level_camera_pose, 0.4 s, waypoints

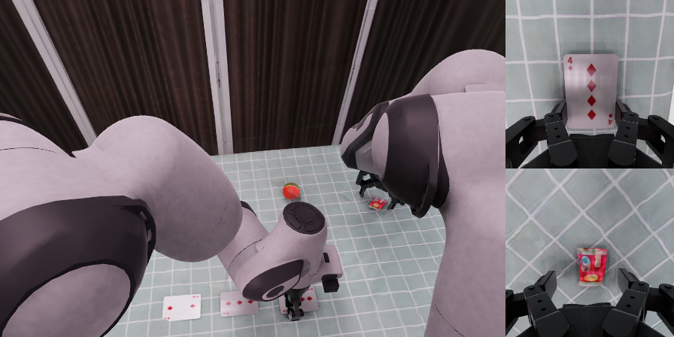R 341 778 565, -1 100 -1, 83 1 -56, 70. L 77 792 290, -1 100 -4, 9 -4 -99, 52. Camera 809, -1 75 66, 100 1 0
R585694391499600499583501444070 L519698323499600496509496401052

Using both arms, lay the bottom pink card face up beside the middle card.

R588698392499600499584500445070 L522698325501600499508499400042
